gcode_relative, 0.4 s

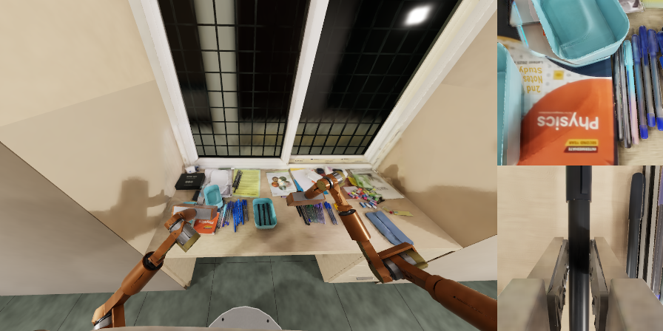R 625 -267 91, 35 5 -94, 12 -99 0, 9. L 554 211 147, 67 0 -74, -3 -100 -3, 84. Base. Camera 161 -3 737, 78 1 -63, 2 -100 1

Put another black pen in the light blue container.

T1 G91 G1 X-1.3 Y67.1 Z-9.5 A0.3 B1.3 C-1.2 S3.6
T2 G91 G1 X0.3 Y-0.8 Z0.0
M100 (base) 0.0 -0.2 -0.3
